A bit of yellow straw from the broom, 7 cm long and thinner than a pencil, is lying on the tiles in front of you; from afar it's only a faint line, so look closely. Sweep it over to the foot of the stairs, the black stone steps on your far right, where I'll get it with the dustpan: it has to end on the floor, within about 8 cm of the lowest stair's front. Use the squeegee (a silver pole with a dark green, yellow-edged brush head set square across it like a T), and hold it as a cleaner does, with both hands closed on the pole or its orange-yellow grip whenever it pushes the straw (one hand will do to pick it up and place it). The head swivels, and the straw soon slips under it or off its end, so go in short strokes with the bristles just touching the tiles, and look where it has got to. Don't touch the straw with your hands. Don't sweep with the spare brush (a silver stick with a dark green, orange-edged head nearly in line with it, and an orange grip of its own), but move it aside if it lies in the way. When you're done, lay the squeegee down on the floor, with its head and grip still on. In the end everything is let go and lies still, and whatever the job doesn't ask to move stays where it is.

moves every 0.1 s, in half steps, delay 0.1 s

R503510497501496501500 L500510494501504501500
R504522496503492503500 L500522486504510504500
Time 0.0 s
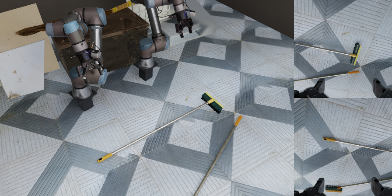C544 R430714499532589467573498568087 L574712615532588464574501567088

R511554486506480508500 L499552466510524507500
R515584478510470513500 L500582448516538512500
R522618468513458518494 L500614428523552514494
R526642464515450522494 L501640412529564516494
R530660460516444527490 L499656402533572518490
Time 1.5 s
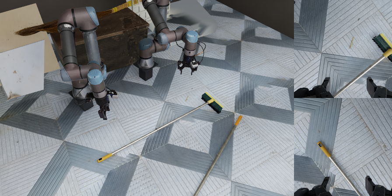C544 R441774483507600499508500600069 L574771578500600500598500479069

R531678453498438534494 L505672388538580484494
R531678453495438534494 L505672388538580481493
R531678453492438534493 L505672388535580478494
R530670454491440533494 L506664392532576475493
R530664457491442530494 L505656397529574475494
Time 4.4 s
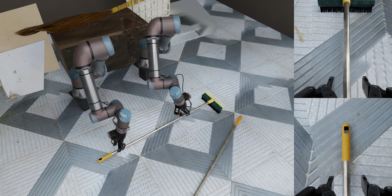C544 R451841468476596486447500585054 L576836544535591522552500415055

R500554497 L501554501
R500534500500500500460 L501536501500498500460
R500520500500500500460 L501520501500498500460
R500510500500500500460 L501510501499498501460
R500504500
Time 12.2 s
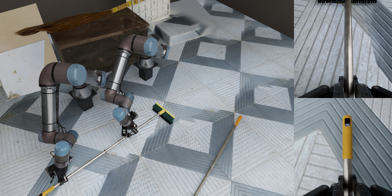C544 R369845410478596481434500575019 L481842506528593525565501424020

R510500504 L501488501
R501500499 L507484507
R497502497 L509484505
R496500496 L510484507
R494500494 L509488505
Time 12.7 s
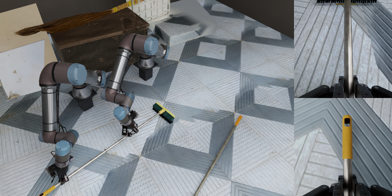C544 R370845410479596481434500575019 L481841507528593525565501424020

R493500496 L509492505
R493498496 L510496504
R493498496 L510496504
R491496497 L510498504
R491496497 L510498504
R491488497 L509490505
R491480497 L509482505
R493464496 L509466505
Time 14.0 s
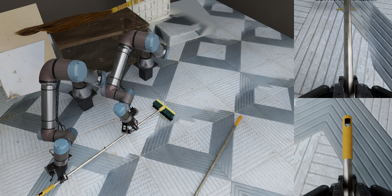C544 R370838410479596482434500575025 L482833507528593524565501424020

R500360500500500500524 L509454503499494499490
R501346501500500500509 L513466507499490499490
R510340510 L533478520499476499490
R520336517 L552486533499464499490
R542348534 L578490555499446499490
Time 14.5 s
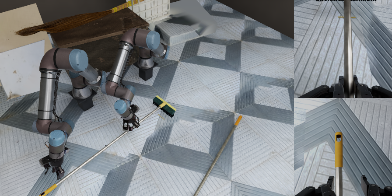C544 R369818410479596482434499575054 L484827509527593526568500427020

R562360551 L598492569500432500490
R585390570500502500500 L614492581500420500490
R604418588 L624492588500412500490
R615446599501504499500 L629492593500408500490
R623468606 L632492596500404500490
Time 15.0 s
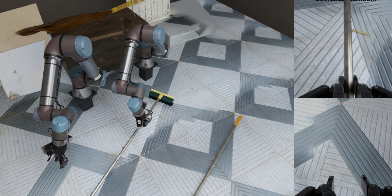C544 R379799417479596482434500575054 L498827519517593534589500455020

R626482609503504497500 L632492596500404500490
R627492610 L634492597500404500490
R630496610 L632492596500404500490
R630498610501504499500 L631494598500404500490
R630500610 L631494598500402500490
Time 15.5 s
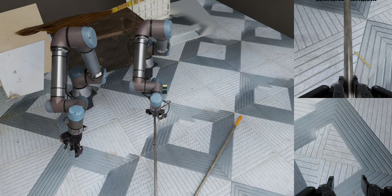C544 R398796433480597483436500577054 L518826533499593538600500503020

R628500612501504499500 L631494600500402500490
R628500612 L631494600500402500490
R628500612503504497500 L631496600500404500490
R628500612 L630496602500404500490
R628500612 L628496600500404500490
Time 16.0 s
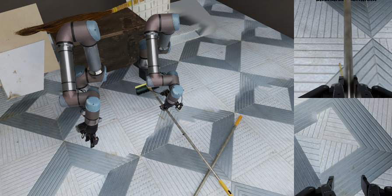C544 R418796449481597484437500578054 L538826548480593533586500551020

R628500612 L627496602500404500490
R628500612501502499500 L627498602500402500490
R628500612 L625498603500402500490
R628500612501504499500 L627500605500402500490
R627500613 L625500606500404500490
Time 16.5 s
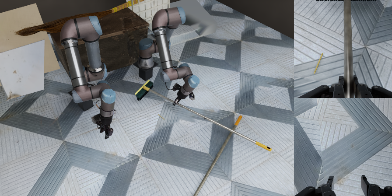C544 R435796463481597485438500578054 L555826561468592521555500583020

R627500613501504499500 L624500608500404500490
R627498610 L623500609500404500490
R628498609503504497500 L623500609500404500490
R628496609 L623502609500402500490
R630500610 L623502609499402501490
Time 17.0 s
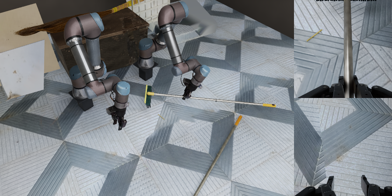C544 R456796481482597486440500580054 L576826579462592501503500600020

R624500608501504499500 L620508606499406501490
R621500605 L615512602499410501490
R610500594 L601540588499422501490
R598500586501502499500 L587566577501432501490
R584500572 L559584557501452501490
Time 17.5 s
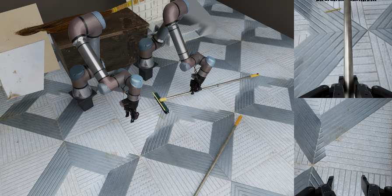C544 R475796497483598488441500581054 L594828594465592483457501590020

R569500561 L539590537501468501490
R552500547 L520578522500482500490
R539500534 L510562513500490500490
R523500522 L504542507
R514500514 L500526506
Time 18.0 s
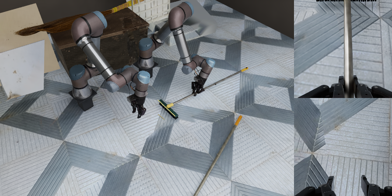C544 R485796505483598488441500581054 L600840599468592477443500582020

R507500507 L500514503
R504500504 L499508501
L499504501
hold
hold
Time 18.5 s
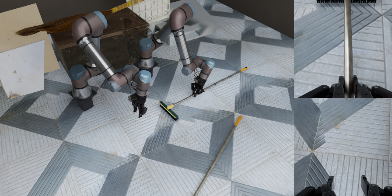C544 R486796506483598488441500581054 L600842599469592477442500581020

hold
hold
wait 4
L500502500
L500508500
L500508500500500500535
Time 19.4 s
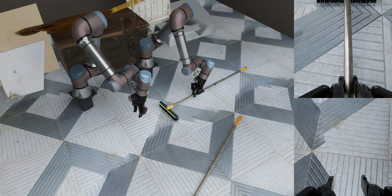C544 R486796506483598488441500581054 L600842600468592477442500581020

L500506500500500500535
L500504500500500500535
L500502500500500500535
R510504510 L500486500500500500530
R522506518 L500470500500500500516
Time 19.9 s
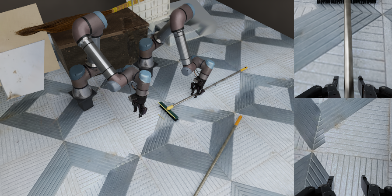C544 R486796506483598488441500581054 L600843599469592477442500581046

R552516544 L504428504
R582522567501500499500 L512388508
R617532595 L547368534
R643538617 L585360559
R659544632 L626394588
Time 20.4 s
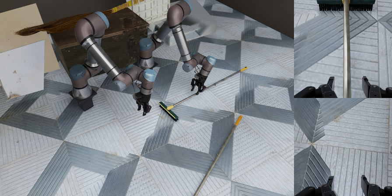C544 R495798513483598488441500581054 L602832601468592477442500581055

R669546642501500499500 L657430611
R673548646 L675464626
R674550647 L686488636499500501500
R676550649503500497500 L690506640
R676550649 L693512643
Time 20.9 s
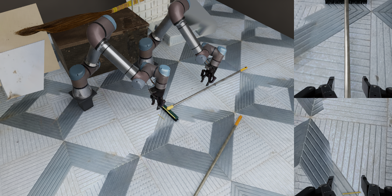C544 R520805533484598489441500581054 L624822617468592477441500581055

R677550650 L694516644
R677550650 L694518644
R676550652 L694520644
R676550652 L694520644
R675550650501500499500 L694520644
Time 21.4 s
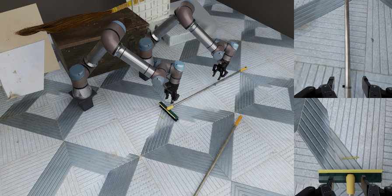C544 R547812555485598490441500581054 L654825638468592477441500581055

R675552650 L693520646499500501500
R667550643 L684518640
R660548639 L677518633
R639542621 L653516615
R620536606501500499500 L631514600
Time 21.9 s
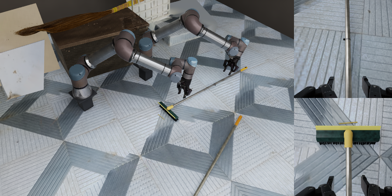C544 R573819576486598490441500581054 L682827658467591476441500581055

R588528581 L598512577
R565520562 L572508558
R540514539 L545506537
R523508525 L526504522
R512506514 L513502512
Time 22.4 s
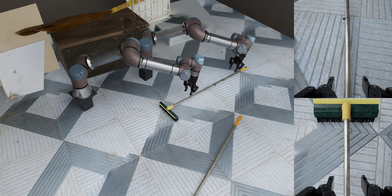C544 R586823588486599490441500581054 L697829669467591476441500581055

R506504508 L506500506
R503502506
R500502503
hold
hold
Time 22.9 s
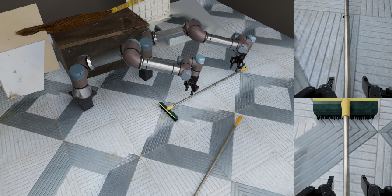C544 R587824589486599491441500581054 L699829671467591476441500581055

hold
R499510499 L499510499
R499520499 L499520499
R500546500 L499544499
R500570500 L497568500500498500500
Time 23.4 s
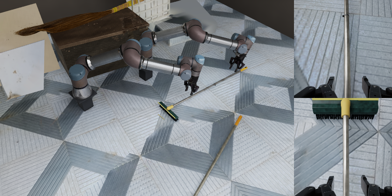C544 R587825589486599491441500581054 L698830671467591476441500581055

R499586501 L496586502
R499592501 L494598503
R499586501500498497500 L494590503
R499576501 L494580503
R499560501 L496564502
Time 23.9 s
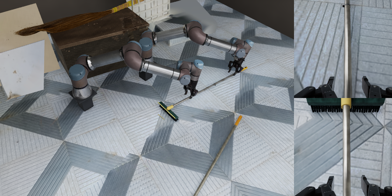C544 R587836589487599491441500581054 L698842671467591476441500581055

R499546501 L497550503
R500530500500500500460 L499532501500498500460
R499518499500500500460 L499520501500498500460
R499510499500500500460 L499512501500500500460
L499506501
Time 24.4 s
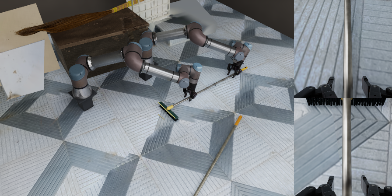C544 R587842589487599491441500581053 L698848671467591476441500581055

R500502500500500500462 L499504501501500501460
R500500500500500500477 L499504501501500501469
R500500500500500500480 L499504501501500501481
R500500500500500500480 L499504501501500501481
R501494499500500500480 L501490499500500500481
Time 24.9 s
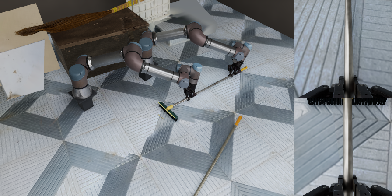C544 R587843589488599491441500581020 L697848671467591476441500581020

R501490499501500499490 L504476496501500499490
R504478496506502494490 L511440488506502494490
R506466494507504490490 L518404481507504490490
R508452491511506486490 L523362470510506484490
R510444490512506481490 L527334463512506481490
R510440487515508478490 L525318457515508478490
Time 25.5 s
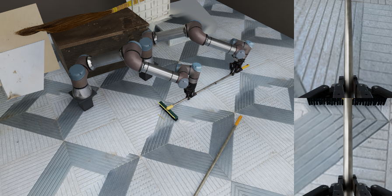C544 R587840589490599493442500581020 L699840669470593479442499581020

R511436486515508476490 L524308451515508476490
R510438484515508476490 L517310447515508476490
R508440483515508476490 L514312445515508476490
R507448484514506477490 L510332449512506479490
R505454486511506480490 L506352453511506480490
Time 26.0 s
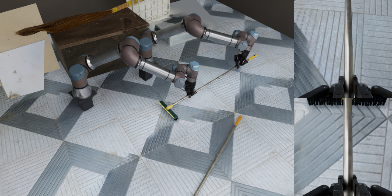C544 R588833587501600501445500584020 L702813662480597487445499584020

R504464487510504484490 L503386462510504484490
R504474490507504487490 L501414470507504487490
R503480491504502493490 L501442482505502491490
R503486494 L501464487
R503488497 L501476493
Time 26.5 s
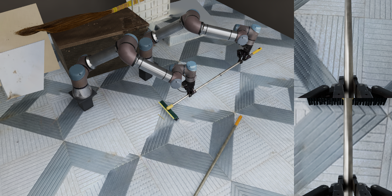C544 R589829586509599506447500585020 L702797657487599492447499585020

R503490497 L501484496
R503492497 L501488499
R501492499 L501490499
R501494499 L501492499
R501496499 L501496499
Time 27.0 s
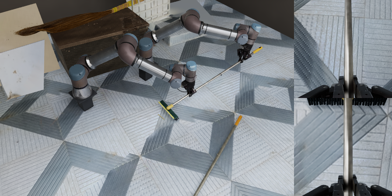C544 R589828586510599506447500585020 L702795656488599493447499585020

hold
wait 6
R489502495 L489502495
R479504488 L480502489
R450506469 L451506470
R424508452 L424506452
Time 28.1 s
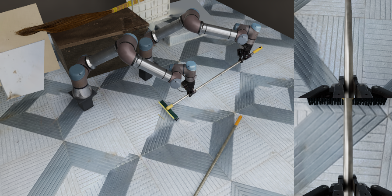C544 R588827585510599506447500585020 L702795656488599493447500585020

R392508433 L392506433
R367506420 L367504420
R349504409 L351502410
R339504405 L339502405
R334502402 L334502402
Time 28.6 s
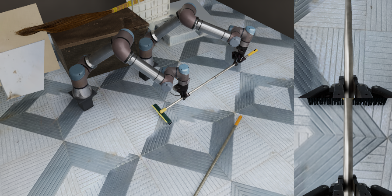C544 R573828575510599506447500585020 L686796645488599493447500585020

R332502400 L332502400
R332502400 L331500399
R332502400 L331500399
R332502400 L332500398
R332502400 L332502398
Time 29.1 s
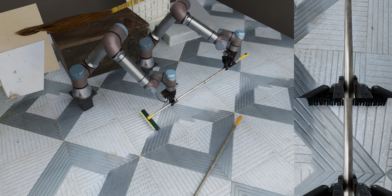C544 R551828561510599506447500585020 L664796632488599493447500585020

R338502406 L338502403
R345502410 L345502407
R364502422 L365502421
R382502432 L384502430
R410502450 L411500448
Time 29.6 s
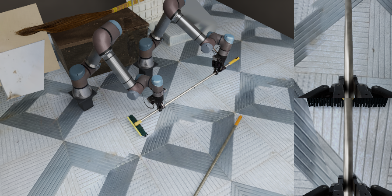C544 R525828545510599506447500585020 L639796616488599493447500585020

R433502463 L433500460
R457502478 L457500475
R473502488 L474500486
R486502495 L484502493
R491502497 L491502497
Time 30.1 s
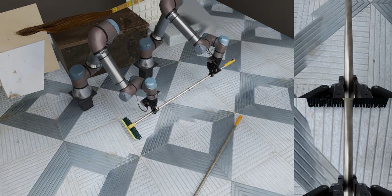C544 R515828540510599506447500585020 L629796610488599493447500585020

R496500499 L494502500
hold
hold
hold
hold
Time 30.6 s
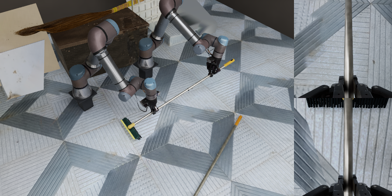C544 R515828539510599506447500585020 L629796610488599493447500585020

hold
R490500496 L491500495
R479500491 L483500489
R451500473 L453500471
R425500456 L428500454
R392500436 L397500434
R370500422 L372500419
R352500411 L357500410
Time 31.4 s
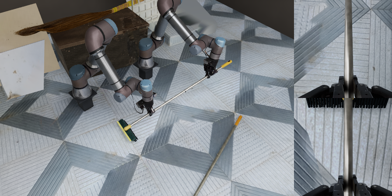C544 R506828534510599506447500585020 L620796604488599493447500585020

R344500406 L346500403
R339500405501502499490 L344500400499502501490
R338500403 L341500397
R335500403 L341500397
R335500403 L339500396
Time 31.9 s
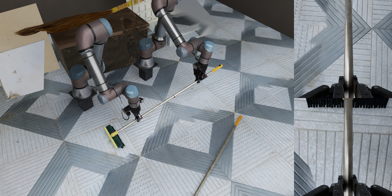C544 R486828521510599506448500585020 L600796591488599493447500585020

R335502403 L338502398
R335502403 L338502398
R342502407 L345500402
R348500410 L352500406
R368500424 L371500418
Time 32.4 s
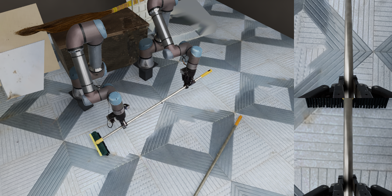C544 R459828505510599506448500586020 L573796574488599493448500585020

R384500433 L388500429
R413502452 L417500445500502500490
R434502465 L440500459
R459502480 L463500473
R477502489 L480500483
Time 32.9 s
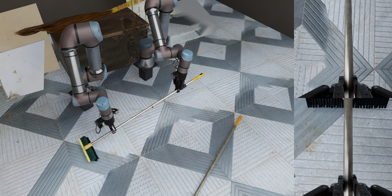C544 R442828495511599506448500586020 L557796564488599493448500586020

R487500496 L491502492
R494500500 L498502496
hold
hold
hold
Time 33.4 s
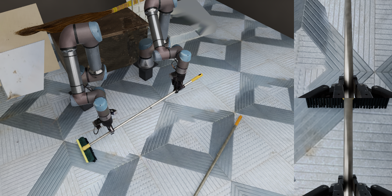C544 R440828494510599506448500586020 L555796562488599493449500586020

hold
R490502496500502500490 L494502494
R480502492 L486502489
R451502473 L457502470
R425502456 L430502452
R392500436 L399502432
R370500422 L376502415
R352500411 L361500406
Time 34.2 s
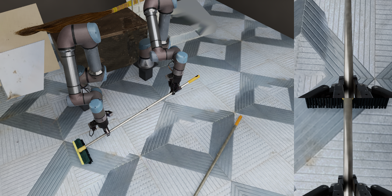C544 R432828489510599506449500586020 L547796557488599493449500586020

R344500406 L351500399501502499490
R338502406 L346500397
R337502405500502500490 L343500395
R334502405 L343500395
R334502405 L342500393
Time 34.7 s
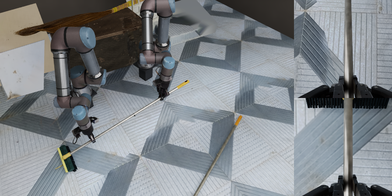C544 R409828475511599506449500586020 L524796542488599493449500586020

R334502405 L341502395
R334504405 L341502395
R341504409503502500490 L348502399500502500490
R347504414 L355502403
R367502425 L375502414
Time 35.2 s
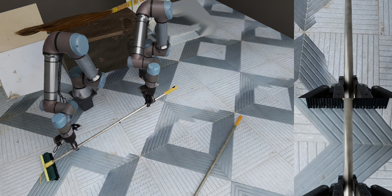C544 R384828460510599505450501587020 L500796527488599493450500586020

R384502436 L391502426
R411502451 L419502442
R436502463 L441502457
R460504478 L464502471
R476504488 L481502482
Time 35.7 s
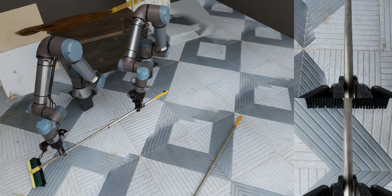C544 R368828451510599506450500587020 L484796517488599493450500587020

R489504495 L494502489
R496504499 L498500493
L503500494
L504500496
L504500498
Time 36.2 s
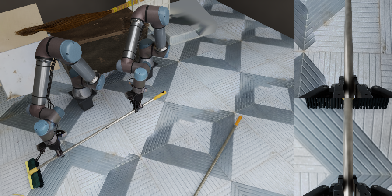C544 R366828449510599506451500587020 L482796515488599493450500587020

L504500498
L504500498
L504500498
R498502493 L501500490
R497500483 L500500483
R489500459 L491500458
R482500435 L482498438
R465500412 L464500416
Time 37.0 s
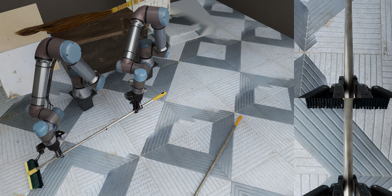C544 R365828447511599506450500587020 L482796513488599493450500587020

R451502395 L450502399
R428502393 L427502400
R407502397 L409502402
R392502408 L392502410
R381502414 L381502416
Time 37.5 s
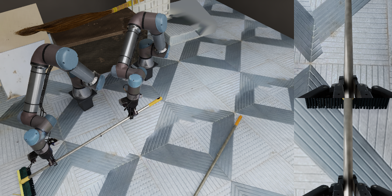C544 R356828433511599506450500587020 L473796499488599493450500587020

R375502419 L375502419
R371502421 L372502422
R370502425 L371502424
R370502425 L370502425
R370502425 L370502425
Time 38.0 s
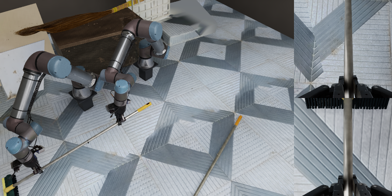C544 R338828420510599506450500587020 L454796487488599493450500587020

R370502425 L370502425
R370502425 L370502425
R368502427 L370502425
R372502428 L374502426
R378504431 L378502431
